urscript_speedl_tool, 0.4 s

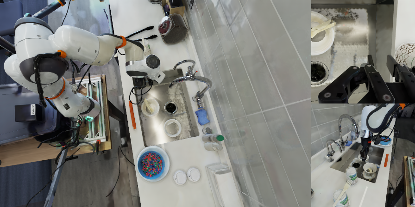R -47 951 428, -10 98 19, -16 -20 97, 30. Camera 1244, 0 97 25, 100 0 0

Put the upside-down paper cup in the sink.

speedl(in_tool([-0.032, 0.138, -0.028, 0.18, -0.05, 0.11]), a=5)
rq_move(168)
